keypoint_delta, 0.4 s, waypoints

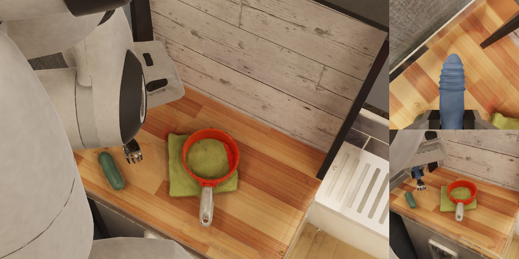R -113 812 420, 3 100 1, 94 -4 33, 18. Camera 875, 0 90 44, 100 0 0

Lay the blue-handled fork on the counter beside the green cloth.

R500523509519499505484501495
